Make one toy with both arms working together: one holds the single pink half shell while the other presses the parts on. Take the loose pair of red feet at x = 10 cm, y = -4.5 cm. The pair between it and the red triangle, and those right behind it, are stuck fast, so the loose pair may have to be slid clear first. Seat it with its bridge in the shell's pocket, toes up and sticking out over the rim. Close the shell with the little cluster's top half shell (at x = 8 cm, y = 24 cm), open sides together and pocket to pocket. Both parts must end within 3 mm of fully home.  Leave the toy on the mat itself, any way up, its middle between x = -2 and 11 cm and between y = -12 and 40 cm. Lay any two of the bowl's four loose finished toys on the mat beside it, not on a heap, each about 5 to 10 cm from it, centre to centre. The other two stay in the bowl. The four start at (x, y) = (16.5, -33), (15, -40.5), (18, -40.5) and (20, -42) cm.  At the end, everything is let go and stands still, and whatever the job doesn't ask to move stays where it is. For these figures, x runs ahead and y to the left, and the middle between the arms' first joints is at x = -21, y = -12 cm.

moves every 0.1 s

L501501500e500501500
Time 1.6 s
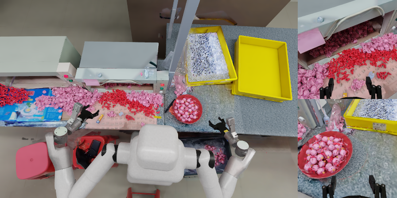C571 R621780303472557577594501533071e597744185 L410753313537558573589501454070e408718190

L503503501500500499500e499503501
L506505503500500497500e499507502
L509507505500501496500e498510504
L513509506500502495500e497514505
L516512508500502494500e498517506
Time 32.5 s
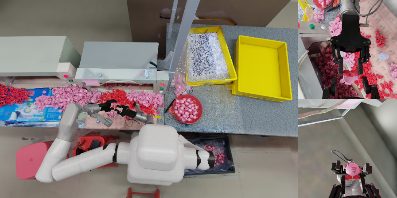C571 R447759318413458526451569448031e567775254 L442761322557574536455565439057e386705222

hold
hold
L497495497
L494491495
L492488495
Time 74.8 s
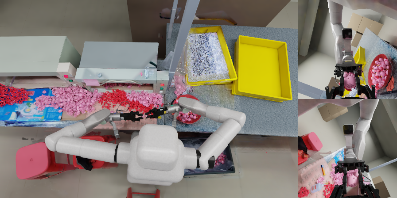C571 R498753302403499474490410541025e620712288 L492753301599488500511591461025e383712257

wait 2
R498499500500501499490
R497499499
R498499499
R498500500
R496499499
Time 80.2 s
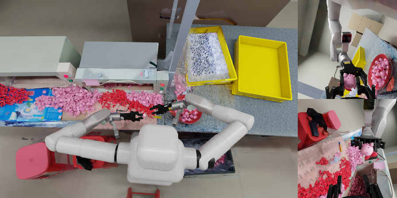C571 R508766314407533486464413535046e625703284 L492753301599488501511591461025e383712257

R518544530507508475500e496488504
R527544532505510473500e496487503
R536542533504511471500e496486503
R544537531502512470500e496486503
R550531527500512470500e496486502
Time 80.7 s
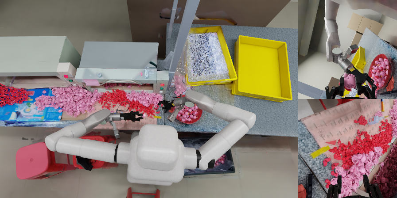C571 R528790329436577504431441543046e623697285 L492753301599488501511591461025e383712257

R554524521499513471500e496486502
R556517516498514473500e496486501
R555510509496513475500e496486501
R552504504495513477500e496487501
R547499500495513480500e497489500
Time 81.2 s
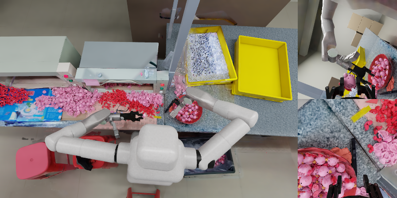C571 R557797333480598506426481565046e621690286 L492753301599488501511591461025e383712257

R540496497495511483500e497490500
R532495496496509487500e497492500
R523495496497507490500e498494500
R513497497498504494500e499497500
R504499499e499499500
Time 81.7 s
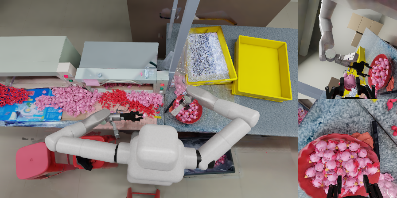C571 R570796330499600501433499574046e621687286 L492753301599488501511591461025e383712257

hold
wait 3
L501501501501500501490e500500500
L505504501501501503490e500500503
L510508501501502505490e501501508
L515512502502503507490e503502514
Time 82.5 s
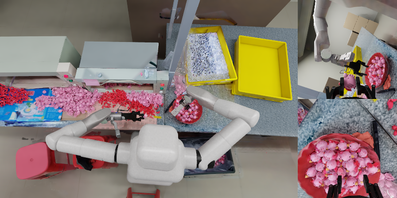C571 R570795330499600500433499574046e620687286 L494757301600495499504592462025e384712259

L518516503502504509490e504502519
L521520502502505511490e505502523
L523524502502506513490e507501526
L523526502502507515490e509500529
L521529502502507518490e511497530
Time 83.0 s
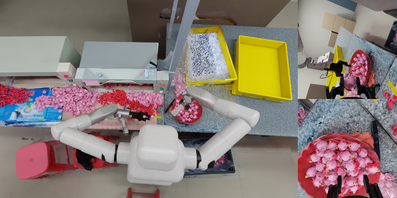C571 R570795330499600500433499574046e620687286 L505770302597520489477591466025e388712271

L518532502502507520490e512495531
L515533500502508521490e515493532
L510533498502508522493e517490532
L503533498501507524500e518487531
L496532497501507525500e520486530
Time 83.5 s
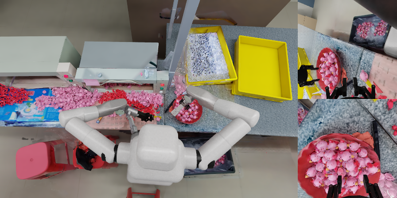C571 R570795330499600500433499574046e620687286 L508789302578559479438574474014e395709286

L500500500500500500500
L500500500500500500500
L494512499499500508500
L501502500501501503500
hold
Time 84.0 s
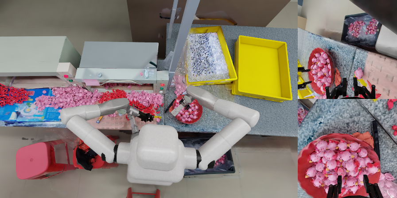C571 R570796330499600500433499574046e620687286 L508791301575563479434571475014e398707289

hold
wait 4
L500503498500502501500e502500503
L500510494502507505500e508500511
L501519488505514511500e517499521
L501524485507520515500e526499529
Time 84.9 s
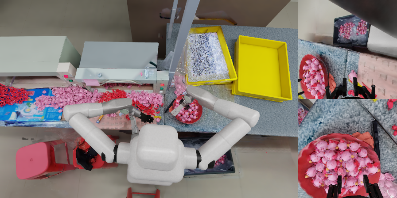C571 R570796330499600500433499574046e620687286 L507796298563572473423563489014e403707294

L501527486510525517500e534499534
L500528490513528519500e542500537
L502526495516530520500e549500536
L506522502519530519500e555501534
L511516508520529518500e558501529
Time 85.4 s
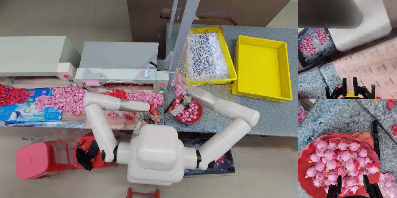C571 R570796330499600500433499574046e620687286 L506810298518596479415526546014e426706310

L517510513521527515500e559502523
L524503514521525512500e557502517
L527498512519521509500e552503511
L528495509516518506500e544503507
L523495506512513504500e534503503
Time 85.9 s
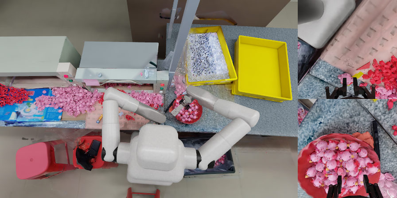C571 R570796330499600500433499574046e620687286 L517810306499599512438490578014e451707316

L515497502507508502500e521502501
L507499499503503501500e509501500
L502500499
L501500498
hold
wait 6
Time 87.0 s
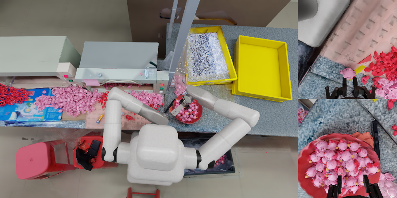C571 R570796330499600500433499574046e620687286 L520809306498599517442485580014e455707316

L500500500499500500535
L500500500499500500535
L500500501500500500524
L500500500500500500506
hold
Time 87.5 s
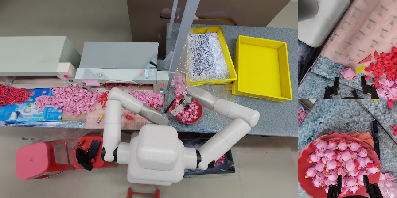C571 R570796330499600500433499574046e620687286 L520809306498599516442485580048e455707316

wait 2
L500506500499501499500
L500512500499502498500
L497515501498501498500
L497513500
L498512501499501499500
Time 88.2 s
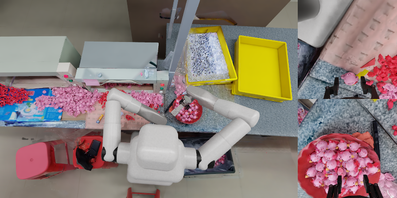C571 R570796330499600500433499574046e620687286 L520815306502599514443489582048e454711316

L499511500
L498509500
L499508501
L500505501
L500502499
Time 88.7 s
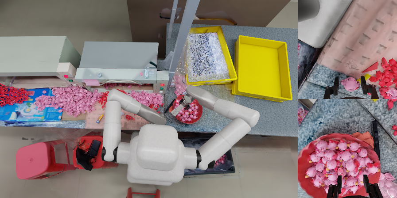C571 R570796330499600500433499574046e620687286 L520818306502599514444490582048e453713316

hold
hold
L500500500500500500492
L500500500500500500492
L500500500500500500484
L500500500500500500484
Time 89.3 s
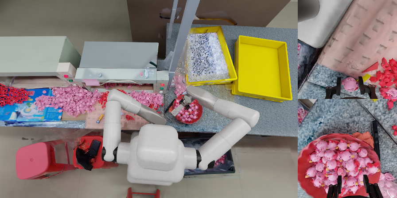C571 R570796330499600500433499574046e620687286 L520818306502599514444490582037e453713316

L500500500500500500484
L500500500500500500492
L500500500500500500492
L500494500500500500492
L500488500
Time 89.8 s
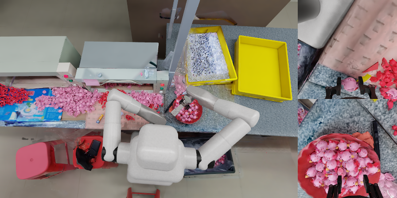C571 R570796330499600500433499574046e620687286 L520817305502599513444490582037e453712316

L500484502
L500484502
L500484502
L500486502
L500492502
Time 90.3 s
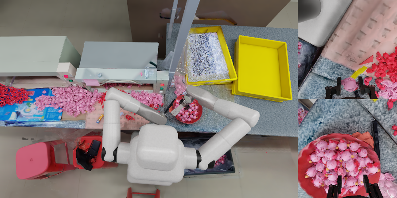C571 R570796330499600500433499574046e620687286 L520810306502599513444490582037e452708316

L499497502
hold
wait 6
L498500500500498499490e497500500
L493499501500493499490e491499499
L485499503500486498490e484499498
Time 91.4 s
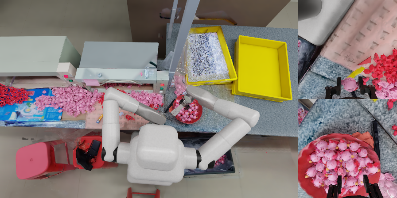C571 R570796330499600500433499574046e620687286 L518810306503599514438491578037e449707316

L477498504500480497490e476498496
L469497503500475498490e470497494
L463496501500472499490e467497492
L459496497500470499490e465497490
L456495493500469500490e464497488
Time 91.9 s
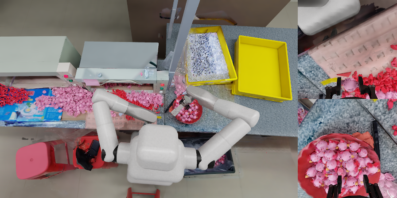C571 R570796330499600500433499574046e620687286 L500808307499599515408493538037e433706313

L456495490499470502490e467498487
L460495487498473502490e470498487
L466496487498477502490e475498487
L473496488499482502490e481499490
L484498492499489502490e489500494
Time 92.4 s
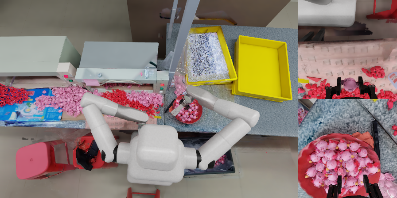C571 R570796330499600500433499574046e620687286 L483805302490599510401490498037e420705308

L494499496499496501490e496500498
hold
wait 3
R500506501 L500505500500500500504
R500512501 L500510500
R501515500 L499513499e512492506
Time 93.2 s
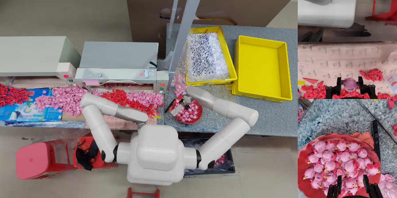C571 R570798331499600501433499574046e620689287 L482807301490599509401490496037e420706308

R501516500e503518502 L499513499e515489507
R500516501e504520501 L498510503
R499515498 L499512501
R500514498 L500515500
R500512500 L499516498
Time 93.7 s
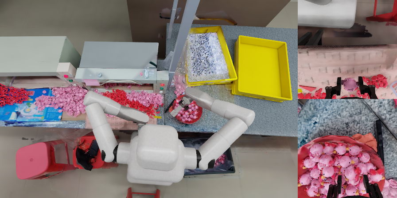C571 R570805331499600500433499574046e620695288 L482814302489599509401490496037e425705310

R500510500 L499513498e508503504
R500509500 L500511499e507501504
R500509500e502511499 L499509501
R501506499e503509498 L499506500
R500503498 L500503499
